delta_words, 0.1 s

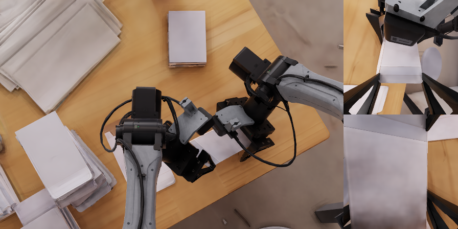R 135 1234 194, -45 70 -55, -56 26 79, 93. L 53 1163 155, 61 79 -3, 61 -49 -63, 84. Camera 1264, 0 98 20, 100 0 0

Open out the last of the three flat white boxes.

R left 1 up 2 near 2 tipleft 1 close 1 L down 2 tipaway 0 close 2
